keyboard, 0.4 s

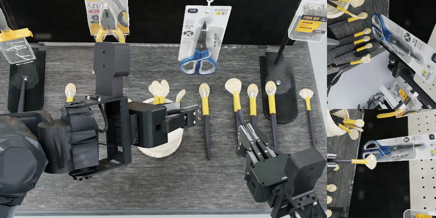R 173 719 329, -34 22 91, 94 6 34, 7. L 51 639 332, 71 51 48, 70 -57 -43, 36. Camera 875, 2 88 47, 100 -3 0

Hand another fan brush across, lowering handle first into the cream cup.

R> a35 r26 s13 i8 q4 j2 x7 L> d22 f6 w11 k4 e3 l5
